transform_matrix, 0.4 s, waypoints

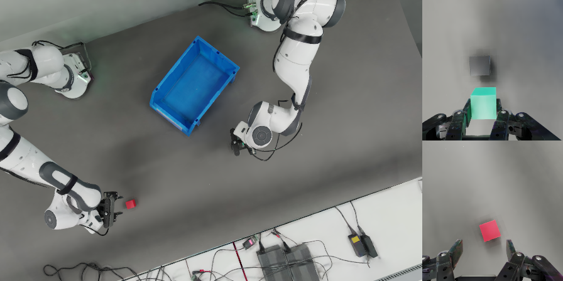R 649 -455 83, 15 40 -91, 94 -35 0, 67. L 556 212 71, 0 -1 -100, -99 12 0, 35. Camera 563 22 1403, -5 2 -100, 32 95 0
right matrix: 0.320 0.936 0.147 0.649 0.848 -0.352 0.397 -0.455 0.423 -0.002 -0.906 0.083; gripper: 0.067
left matrix: -0.117 -0.993 0.000 0.556 -0.993 0.117 -0.014 0.212 0.014 -0.001 -1.000 0.071; gripper: 0.035

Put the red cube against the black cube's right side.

right matrix: 0.128 0.990 0.056 0.665 0.897 -0.140 0.418 -0.444 0.422 -0.004 -0.907 0.058; gripper: 0.073
left matrix: -0.141 -0.990 -0.010 0.563 -0.990 0.141 0.014 0.204 -0.012 0.011 -1.000 0.054; gripper: 0.000
